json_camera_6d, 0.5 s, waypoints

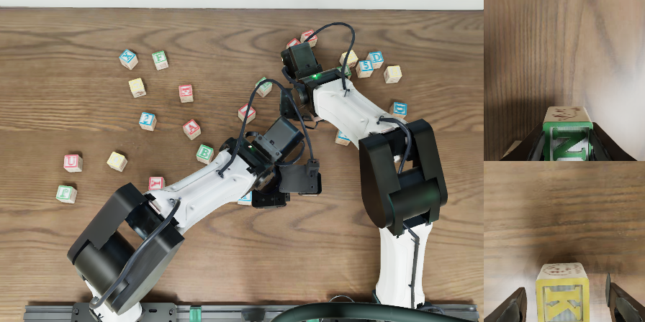R 134 -121 980, 1 2 100, 100 3 -1, 52. L 81 61 875, 35 28 89, 0 95 -30, 29. Camera 911, 2 -33 -94
{"right": {"position": [0.134, -0.121, 0.980], "rotation": [0.027, -0.999, 0.018, 1.000, 0.027, -0.008], "gripper": 0.052}, "left": {"position": [0.081, 0.061, 0.875], "rotation": [0.936, -0.107, -0.336, 0.002, 0.954, -0.300], "gripper": 0.029}}

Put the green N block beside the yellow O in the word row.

{"right": {"position": [0.131, -0.121, 0.981], "rotation": [0.023, -1.000, 0.011, 1.000, 0.023, -0.003], "gripper": 0.052}, "left": {"position": [0.076, 0.069, 0.899], "rotation": [0.947, -0.111, -0.300, 0.005, 0.942, -0.334], "gripper": 0.023}}
